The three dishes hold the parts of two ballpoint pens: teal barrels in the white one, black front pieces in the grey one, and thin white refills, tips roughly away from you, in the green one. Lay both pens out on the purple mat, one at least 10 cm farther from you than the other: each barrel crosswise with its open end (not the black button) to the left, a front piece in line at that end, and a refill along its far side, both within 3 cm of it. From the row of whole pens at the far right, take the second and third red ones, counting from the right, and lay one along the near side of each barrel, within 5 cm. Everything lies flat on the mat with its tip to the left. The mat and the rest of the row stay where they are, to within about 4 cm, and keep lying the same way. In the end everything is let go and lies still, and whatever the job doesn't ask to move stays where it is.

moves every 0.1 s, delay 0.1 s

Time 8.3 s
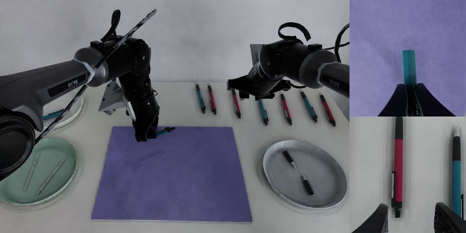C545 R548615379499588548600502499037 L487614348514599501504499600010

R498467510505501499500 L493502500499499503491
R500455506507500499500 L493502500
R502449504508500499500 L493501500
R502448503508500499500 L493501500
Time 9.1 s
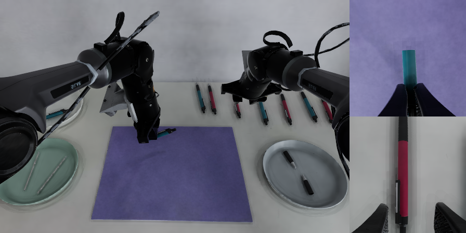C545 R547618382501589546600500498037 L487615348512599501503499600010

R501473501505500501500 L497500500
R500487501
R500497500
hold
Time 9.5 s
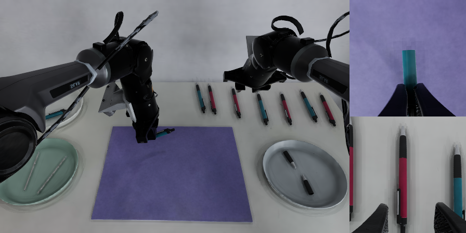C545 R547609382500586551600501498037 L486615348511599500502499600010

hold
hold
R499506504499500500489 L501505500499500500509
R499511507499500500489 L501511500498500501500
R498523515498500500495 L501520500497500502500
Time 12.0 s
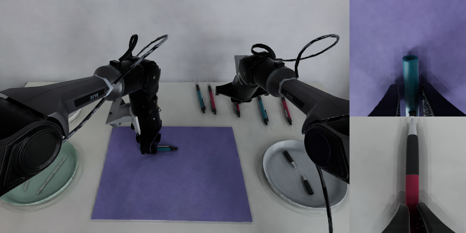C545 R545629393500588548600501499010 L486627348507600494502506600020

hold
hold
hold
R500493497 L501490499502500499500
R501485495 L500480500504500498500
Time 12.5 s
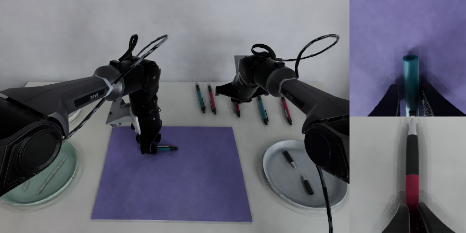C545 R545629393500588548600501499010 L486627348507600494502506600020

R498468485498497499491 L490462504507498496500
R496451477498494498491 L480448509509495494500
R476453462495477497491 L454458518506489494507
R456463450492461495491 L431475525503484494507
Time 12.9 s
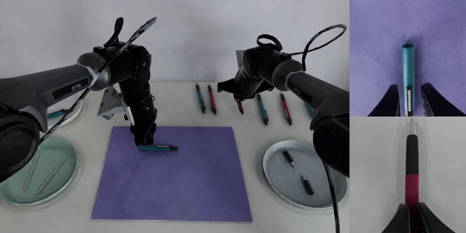C545 R545621388499589546600500504010 L483616349512599501499500600022

R441482441490447495491 L417491528500482494505
R432495436490441496491 L414498528500481494500
R430500435493438499491 L416497529502482494500
R431501435495438502491 L418498529504482493500
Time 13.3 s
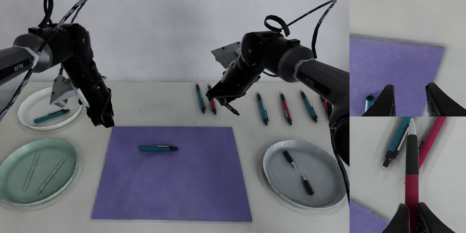C545 R529614372480593532582498556010 L457611358517598505477499597027

R431500435499439506491 L419499531506483493500
R431500433500440509491 L418499533508483493500
R436505436500451510491 L423502533508487495500
R441510439499462510491 L427505531508490496500
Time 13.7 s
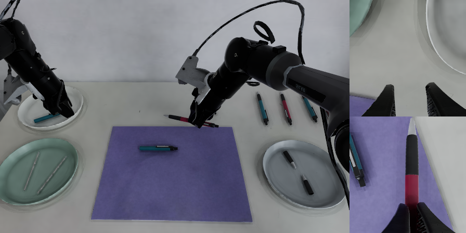C545 R510614355461591513529499596010 L430611367523597513457498590027

R454512451497478507491 L446507525506494498500
R466511463497489506491 L462507518504498498500
R478505476496496504491 L481503511
R487501485495499504491 L493499507
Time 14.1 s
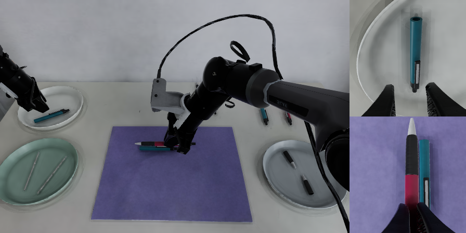C545 R497618342455589503503498600010 L412615374523595519451494587027

R491498489494500503491 L498496504
R492498489494500503491 L499495504
R492498488494500503491 L499495504
R492498488494500503491 L499495504
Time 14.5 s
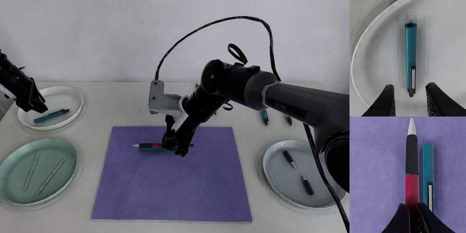C545 R496619342454589504503497600010 L412615375524595519451495587027

R493499489495500503491 L498497503
R496499491496500502491 L498498502
R498500494497500501491
R500501496
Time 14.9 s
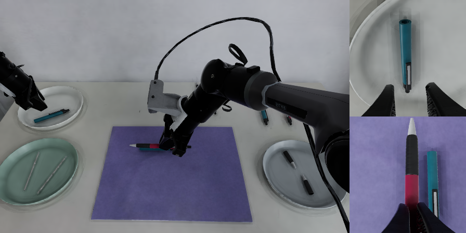C545 R495618340451587501504500600010 L411614376525595521451494587027

R500501497
hold
hold
hold
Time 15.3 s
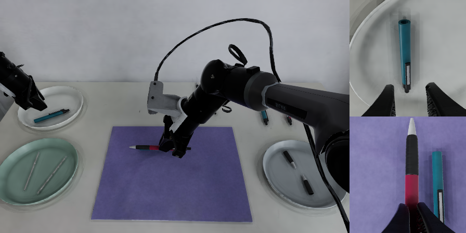C545 R495618339451587500503502600010 L411614376525595521451494587027

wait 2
R495507500 L500506501499500500500
R491514500 L501512501498500500500
R488522500 L501523502496500500500
R487530502 L501531502495501499500
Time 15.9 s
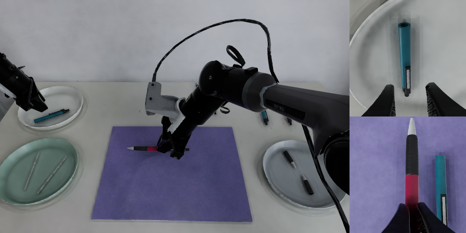C545 R493619338451587500503502600010 L411616376525595520451495587027

R492529503 L502528502496501500500
R496525503 L503522501496501500500
R498516503 L503514502
R500510504 L503509502
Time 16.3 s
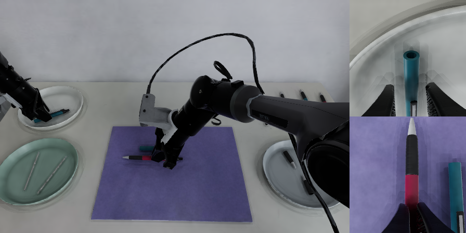C545 R490626337451587499503503600010 L411626376526595515451500587027

R500507504 L503505501
R500506504 L503503501
R500506503501500499514 L504503500499501501473
R500506503501500499510 L504503500499501501473
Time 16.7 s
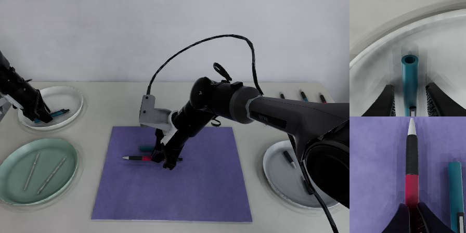C545 R490626338451587499503503600011 L411626376526595514451501587021

R500505503501500499507 L503503500499501501487
R500503503 L503503500499501501491
R500501502 L503502500499501501491
L502502499499500501491
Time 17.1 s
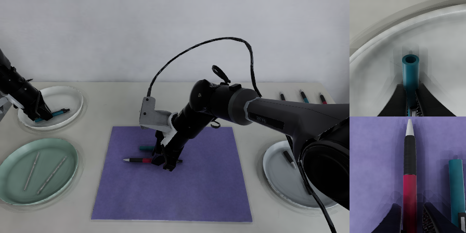C545 R490628338451587499504503600019 L411626377526595514452500587010

R500499502 L501502499
R500499502 L501502499
L500502498
L500502499
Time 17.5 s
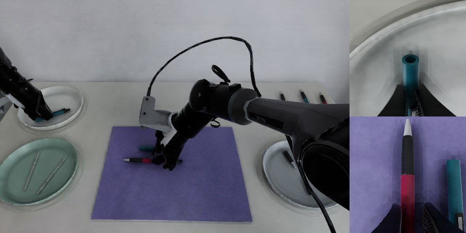C545 R490628338452588500504502600019 L411626377526596514451500587010

L500502499
L500502499
L500502499
L500502499
R500492499 L500492498501500500491
R501484499 L500483497503500501491
R508467500499503499500 L509465489504501501491
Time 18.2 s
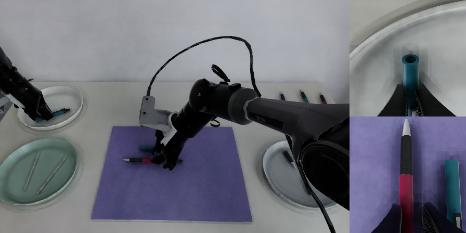C545 R490627339452588500504502600019 L411626377525596514451500587010

R515451500497507499500 L519448484506502501491
R538455510494520496507 L540453472503505500491
R559467522492532493507 L557467462499507499491
R575484532491541491500 L567485454496509499491
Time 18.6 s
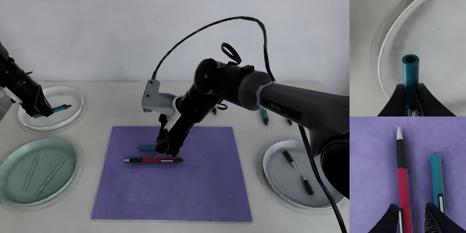C545 R495616340455589503514504599024 L419615368525596513454499589010

R581495533491544491500 L571494451496510499491
R582501531492544492500 L571496451497512499491
R582501529493545493500 L569496452498513499491
R581500530495546494500 L569497452499515500491
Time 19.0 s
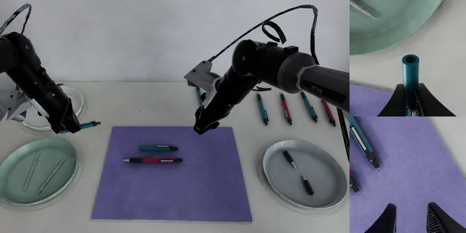C545 R519613351468594513559509580026 L444613351526596504468505594010

R582499531497546494500 L569498452500516500491
R582499532500546495500 L569500451501518499491
R582497533502545495500 L569501451501519499491
R582497535504545495500 L564507455501516498491
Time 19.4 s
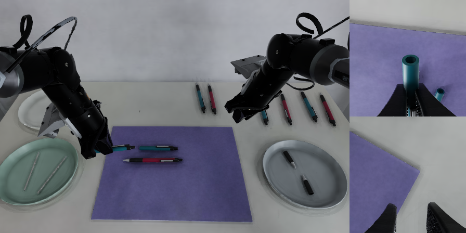C545 R544613359483596521591508540026 L467612333526596498488505599010

R583498537506544496500 L560512458501512498491
R577504534506535496500 L544515470500506499491
R571508531505527496500 L531516479
R555508524505515496500 L515511491
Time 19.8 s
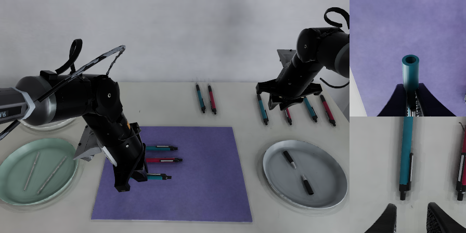C545 R567614370497596528600504496026 L485615319527596495503504600010

R541507518504507496500 L505508498
R525503512503502496500 L501506501
R515499509503500496500 L500505502
R510496506503499496500 L499505501
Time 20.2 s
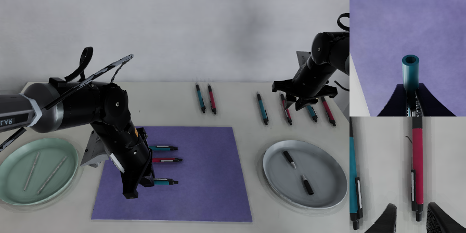C545 R577618374501596529599503486026 L488616318527596496502504600010

R509495505503499497500 L499505500
R509495505503499497500 L499503500
R510495505503499496500
R509496504503500497500
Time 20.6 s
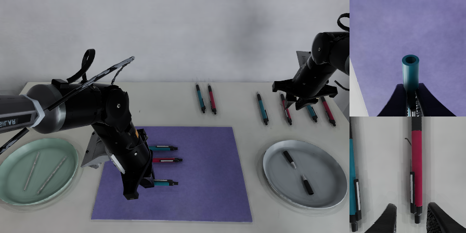C545 R578618374501596529599503487026 L487617318527596495502504600010

R507496503502500498500
R504497502
R501498500
hold
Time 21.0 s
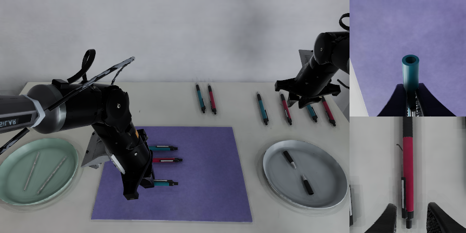C545 R580617375503595531599501487026 L487617318527596495502504600010

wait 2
R500503506 L500508500
R501508512 L499516500
R502518521 L499523501
R503530526 L499525501
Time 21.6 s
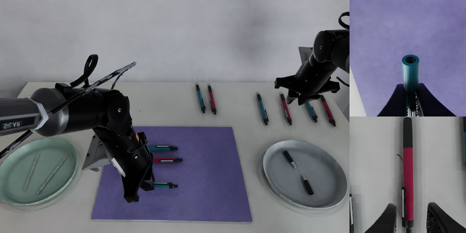C545 R580617379503594533599501487026 L487620318526596495502505600010

R503533519496499500500 L499519502
R502531510496499500500 L500514502
R501522503497500500500 L500506502
R500514501 L500502502
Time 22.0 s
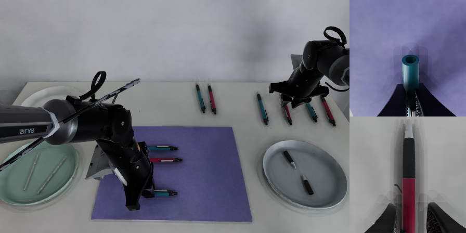C545 R581627385504595531599500488026 L487626317527596495502505600010

R500506501 L499501501
R500501502 L499501501
R500500501500501501474 L499501501501501500514
R500500501500501501474 L499501501501501500511
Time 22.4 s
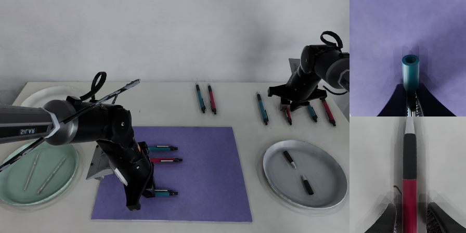C545 R581629385503595530599500488019 L487627318527596495502504600011

R500501500500500501488 L499501501500501500507
R500502499500500501491
R500501499500500501491
R499501499500500501491
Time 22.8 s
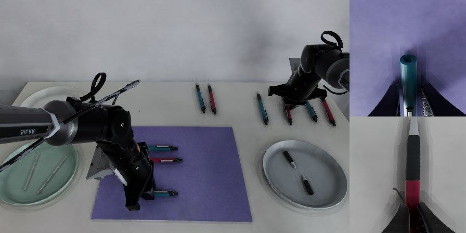C545 R581629385504595531599500488010 L487627318527596495503504600020

R499501499
hold
hold
hold
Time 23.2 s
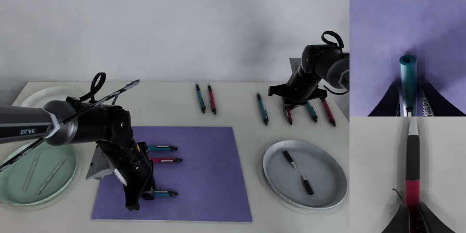C545 R581629385503595531599501488010 L487627318527596495503504600020

hold
hold
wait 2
R499493497 L500492499
R499485495 L500484499
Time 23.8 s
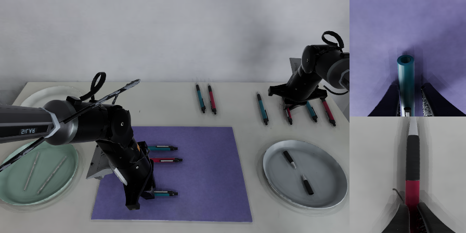C545 R581629385503595531599501488010 L487627318527596495503504600020

R495467488498498500491 L494467500502506501500
R491449481498496499491 L487450502504512502500
R471452467495485499491 L471455505507529505500
R453464456493476499491 L457468506510544508500
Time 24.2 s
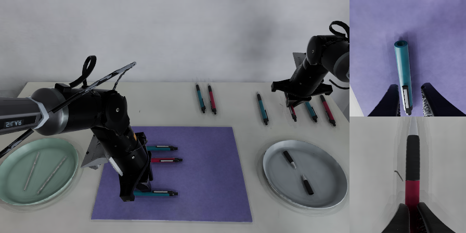C545 R581621381502596529600501490010 L485618319526596495511503599020

R437483447492467500491 L449484506510553510500
R430496444492464500491 L447491506509556510500
R430501444493462501491 L447493507507557509500
R432500448496462501491 L447493507506557509500
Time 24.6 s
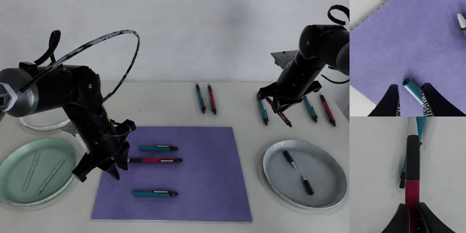C545 R563614364493598520597502525010 L469614323515599492562497578020

R432500448498462502491 L447494507504557508500
R432501447499461502491 L447495507502557508500
R432503446500461503491 L446496507500557508500
R432504446500461503491 L445499507498557508500
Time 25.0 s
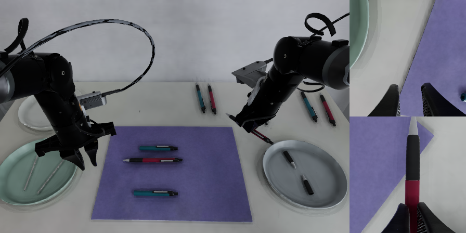C545 R542613347484598513577504563010 L453612327503600491596499527020

R431504445501460504491 L443503506495549506500
R432504445501460504491 L442506506494541505500
R432505444502460505491 L453507504494526503500
R432506443502461505491 L464507502495514502500
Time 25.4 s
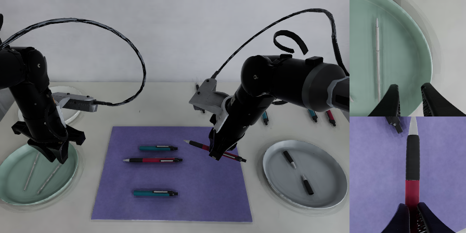C545 R520612330476597508541503591010 L436613331494599488597502476020

R437512447501468504491 L480504499497506502500
R443517451500476504491 L490500497498503502500
R458519463499487502491 L496498497498502502500
R470520473498495501491 L497498497
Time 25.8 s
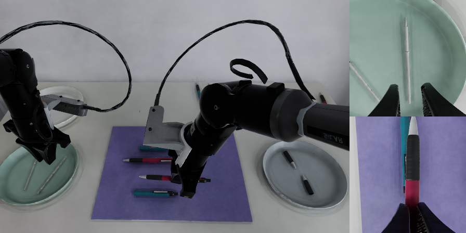C545 R501613314469595503506499600010 L430615332493599486595502468020

R483517485496499500491 L497498496
R491515491495501499491 L497497496
R496513495495502499491 L497498496
R496513495495502499491 L499498497
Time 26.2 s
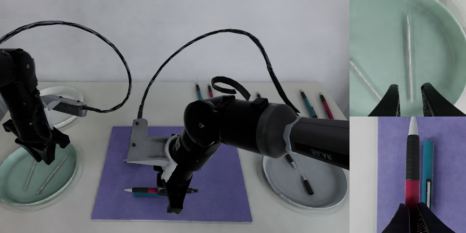C545 R496615311468595503502497600010 L429615332492599485595502467020

R496513495495502499491 L499498499
R497512495495501499491
R497510496496501499491
R498505497
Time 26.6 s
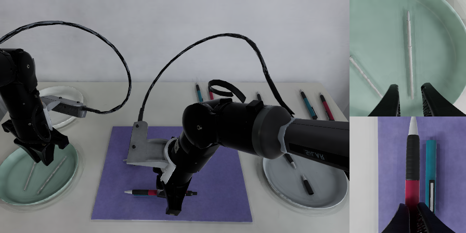C545 R496617310468595501503500600010 L429615332492598484594503467020

R499502498
hold
hold
hold
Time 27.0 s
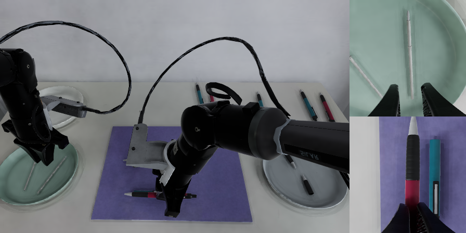C545 R496618310469595500504501600010 L429615332492598484594503467020

R496503499 L501505502
R493507498 L502511503
R487515497 L503522506499499499500
R483520497 L505534508
R485518499 L505535507
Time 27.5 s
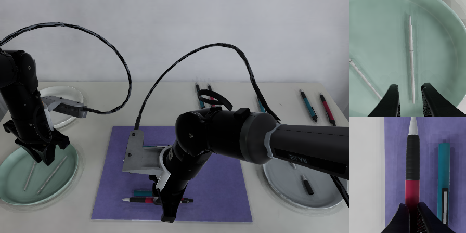C545 R494622308470595499503502600010 L429617333492598485594503467020

R489514501 L505530504
R494509502 L505522501
R497507503 L505518499
R498504503 L504514499
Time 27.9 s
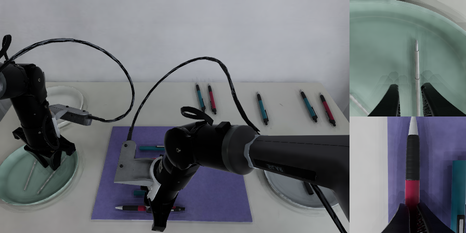C545 R490627307469595499503502600010 L429625334492598485594503467020

R500502502 L504511498
L504509498
L504508498
L504508497
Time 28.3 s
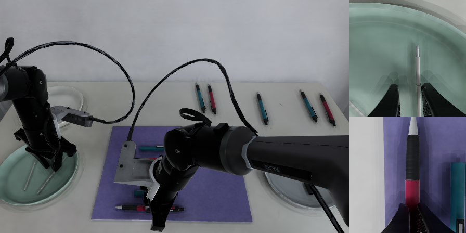C545 R490628308469595499504502600010 L429626335491598485594503467020

L505508497
L504506498
L502504499
L502503499
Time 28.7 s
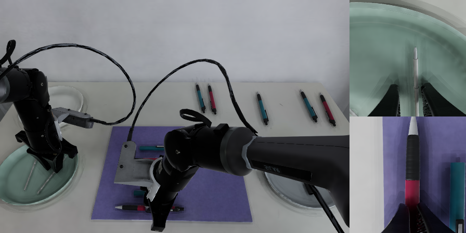C545 R490628308469595500504502600010 L429627334492598484595503468020

L502503499
L502503499
L502503499
R500499500500501500514 L501503499499500499480
R500499500500501500511 L501502499499500499480
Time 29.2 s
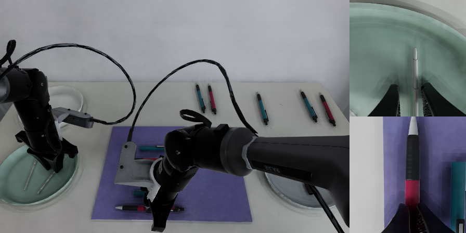C545 R490628308469595500503501600011 L430627335492598484595503468014

R500499500500500500507 L501503498499500499493
L501502498
L501502498
L501502498
L501502498
L500503498
L500502498
L500502498
L500502498
L500502498
L500503498
L500502498
R500492500 L500494498
R500484500 L500486498501500500499
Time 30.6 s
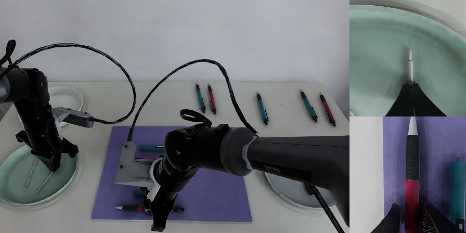C545 R490628308469595500504501600020 L430627335492599485595502468002

R507466502499503499500 L506468497503494500499
R513452506498506498500 L512450496505487500499
R537460517496518495506 L526451494506471500499
R559474527494528492506 L538460495506457500499
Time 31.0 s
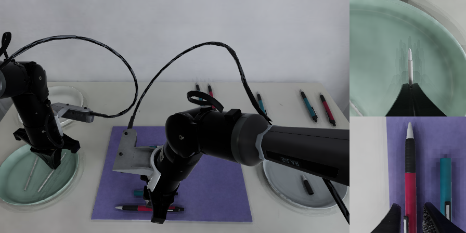C545 R492618308470595500508503600021 L433620333494599485597502477002

R574491533492536490500 L546475495505448499499
R580500533491540489500 L548483494503445498499
R581504531491541489500 L548488493502444497499
R581504530492541489500 L547490494501444496499
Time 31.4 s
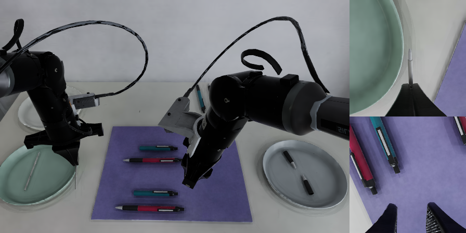C545 R513611318479598503547507588025 L448615330501599487595504531002

R581504530493542490500 L548489495501444495499
R582504529493542490500 L548489496500444495499
R582504529494542490500 L550490496499444494499
R581503530495542491500 L551491496498445494499
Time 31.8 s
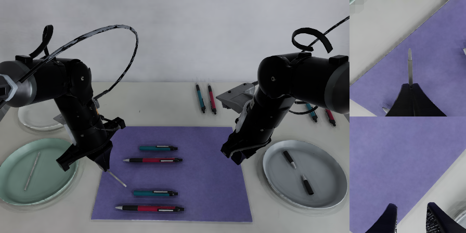C545 R538611327490599504583506555025 L465615326510599488559504581002

R575508529495534492500 L553496496498452494499
R570514526494526492500 L554500496498460494499
R553517518494514494500 L543504499499475496499
R539516512494506495500 L532505501500486497499
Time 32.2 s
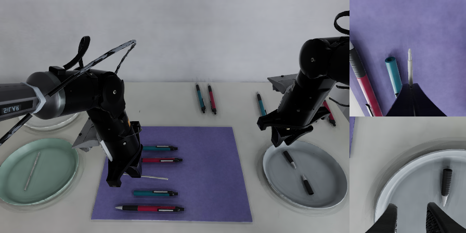C545 R560611337497600504598502520025 L482617321518598492512506599002

R523512505495501496500 L518499506502494498499
R513509501496498497500 L510493509504497498499
R508507499497498497500 L505490510504498498499
R507506499497498497500 L503489509504499498499
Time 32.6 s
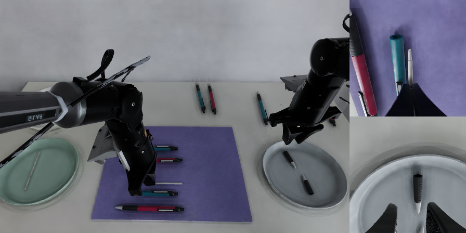C545 R566613340498600503599501516025 L488620320519598492504508600002

R507506499497498497500 L502490509504500499499
R507506498497498497500 L502490509504500499499
R506505498497499498500 L502491508503500499499
R504503499 L500493505
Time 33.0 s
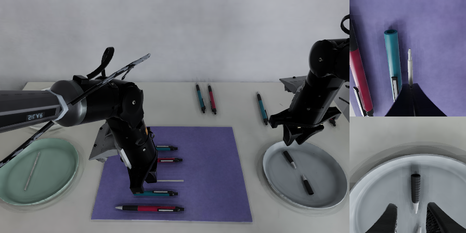C545 R567614339500600501599500517025 L488619321520598493504506600002

R503502500 L499495503
L498497501
L499498500
L499498499
